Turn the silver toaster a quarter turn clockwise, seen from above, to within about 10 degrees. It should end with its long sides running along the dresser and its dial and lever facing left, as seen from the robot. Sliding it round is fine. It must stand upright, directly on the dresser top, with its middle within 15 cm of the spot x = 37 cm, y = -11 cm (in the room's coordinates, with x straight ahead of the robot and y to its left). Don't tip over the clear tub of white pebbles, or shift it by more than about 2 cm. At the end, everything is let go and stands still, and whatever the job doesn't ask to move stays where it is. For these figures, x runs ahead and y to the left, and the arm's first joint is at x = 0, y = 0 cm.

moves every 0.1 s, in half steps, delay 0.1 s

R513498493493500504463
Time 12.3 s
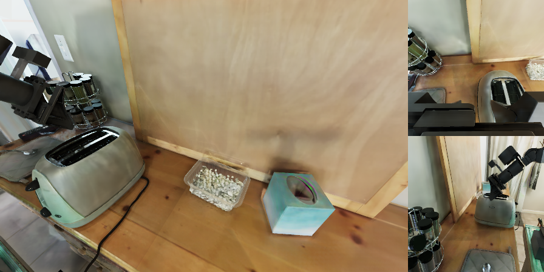C535 R403565345531569566589502455073

R523496486484500507463
R538500476473498512476
R546522464459496518500
R546544450446492525509
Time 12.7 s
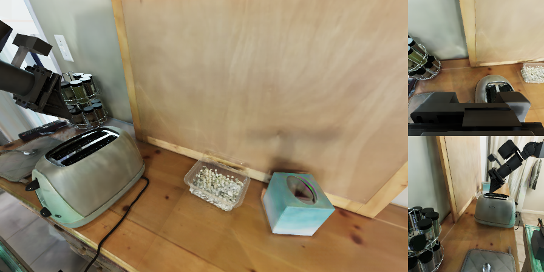C535 R409559346533568565588502453033

R537554441442490529500
R518552446450488526500
R506550449456488526500
R499546453460490525500
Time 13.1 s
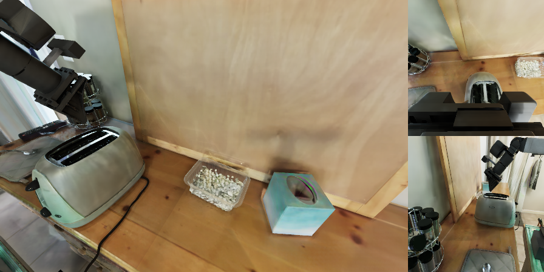C535 R419560342528581551588499453036

R505540459464492524500
R505538462467494521500
R498536466473494518500
R496534470476494518500
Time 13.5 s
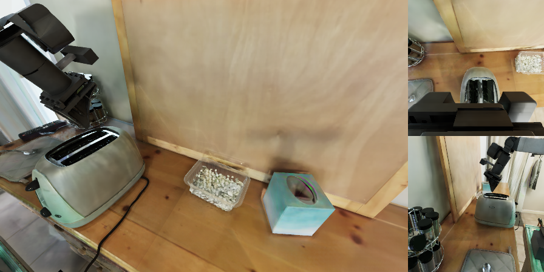C535 R422562338522588541589499455036

R498532472477496517500
R503532475477496517500
R506534475477496517500
R503534475477496517500
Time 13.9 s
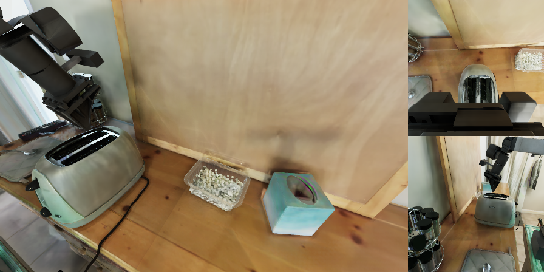C535 R424563337519591537590499456036

R497532477479496515500
R493530479483498514500
R490526482484498513500
R492526483486498511500
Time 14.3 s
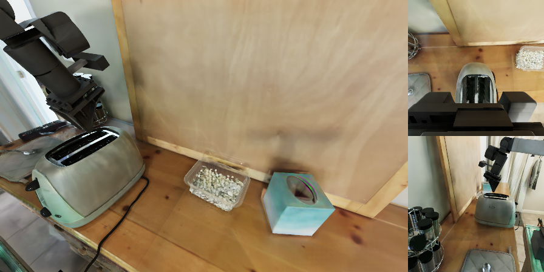C535 R424563336517592534590499457036

R493526484487498510500
R495526486487498510500
R496522487490500510500
R496518490493500507500
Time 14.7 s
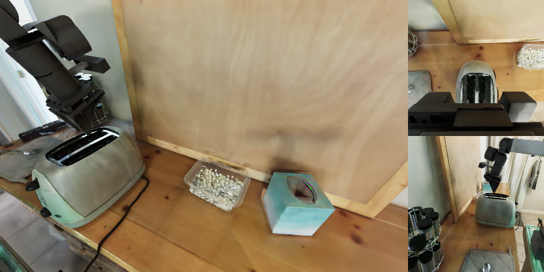C535 R424565334514594531590500457036

R497508494
R497502497
hold
hold
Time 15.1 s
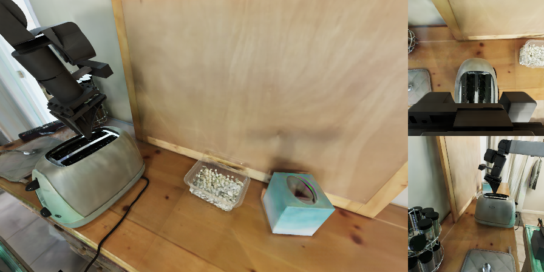C535 R424566334513595529590500457036

hold
R497510497500502500500
R497518494500504500500
R497540494
R503546500504506496500
R508526506509506492500
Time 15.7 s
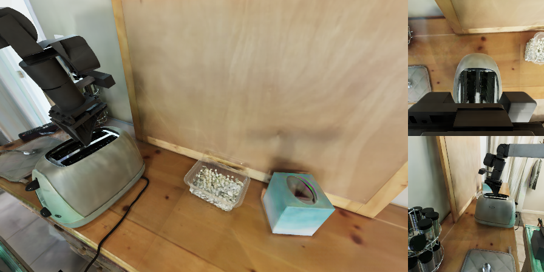C535 R421574331508597523590503457036

R515514513513504487500
R520508517516504485500
R515510513514504486500
R514510514513504487500
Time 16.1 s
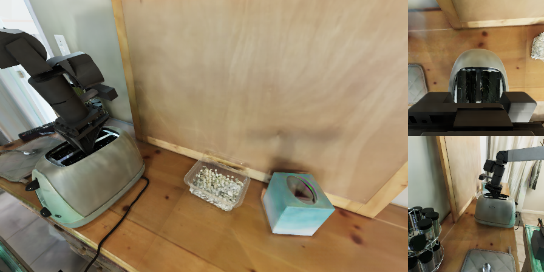C535 R421580331508597523590503457036

R514502514513504487500
R514498514513504487500
R514496511511504489500
R511498511511504489500
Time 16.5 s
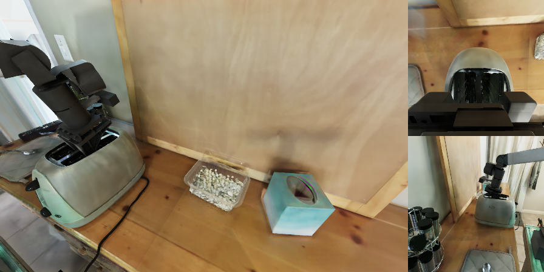C535 R421583331509597524590503457036

R511500511510504490500
R510498510510504490500
R513492510510504490500
R510490510510504490500
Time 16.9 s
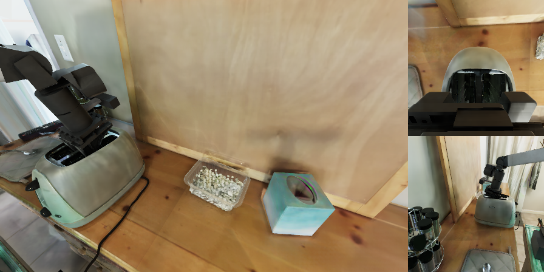C535 R421585331509596525590502457036

R510490510510504490500
R510490510509504492500
R510490510509504492500
R510492510509504492500
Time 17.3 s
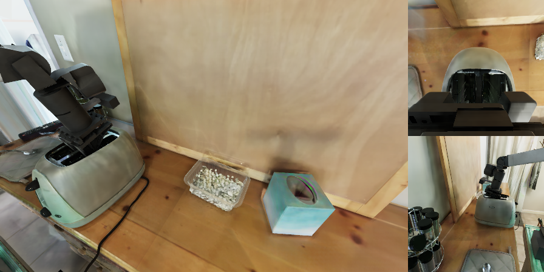C535 R422585331510596525590502457036

R508492509509504492500
R508492509506504494500
R507494504504504496500
R503494500
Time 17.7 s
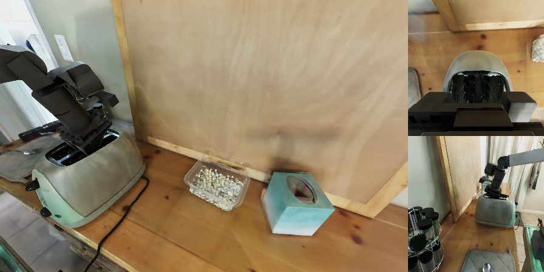C535 R423585333513595529590501456036

R499496499
R497498497
R496498496
R497500497
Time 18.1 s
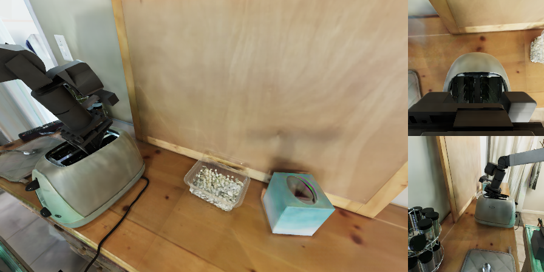C535 R423584333514595530589501455036

R497500497
R497500497
R497500497
R497500497
R497500497
R497500497
R497500497
R497500497
R497500497
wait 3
R501500499500498500464
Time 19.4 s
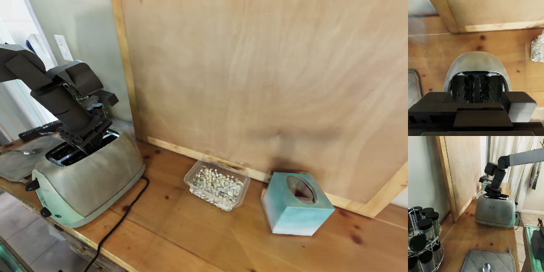C535 R422584333513595529589501455036

R500500500500498500464
R501500501500498500478
R499500501501498501490
R497500503501498501490
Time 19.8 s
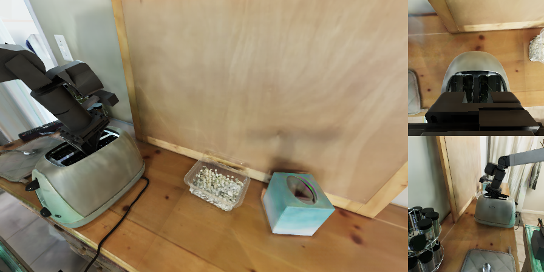C535 R423584332514595528589500455010

R497500503501498501490
R499492501
R499484501504500499490
R497476503
R497468503506500497490
R499462501506500497490
R499456501
R499456501
R500458503506498497490
R506458509509498494490
R510458513510500493490
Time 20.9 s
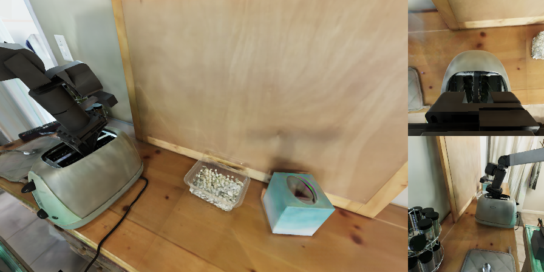C535 R421584331511596526589502455010

R513458516510500490490
R517456520511500489490
R518460519511500489490
R521466521513500487490
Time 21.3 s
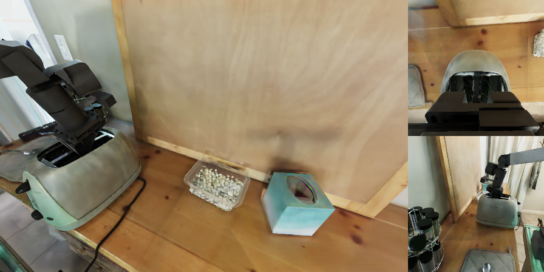C535 R421582330510596525589502455010

R517476520511500489490
R514484514509500492490
R513488513507500493490
R513488513507500493490
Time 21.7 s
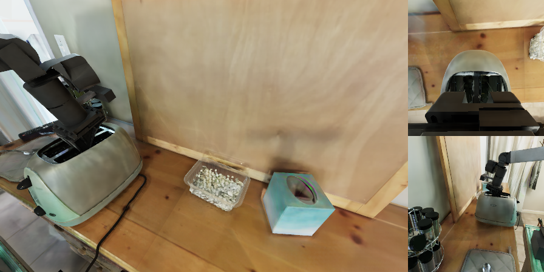C535 R421580331512596527590501455010

R511490511507500493490
R510492510506500494490
R507494507504500496490
R504494504503508497490
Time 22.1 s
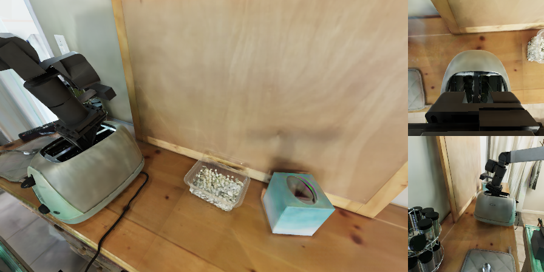C535 R423580332514595529590501455010

R501494501503516497490
R500496500501532499490
R501496499501546499490
R503496494501556499490
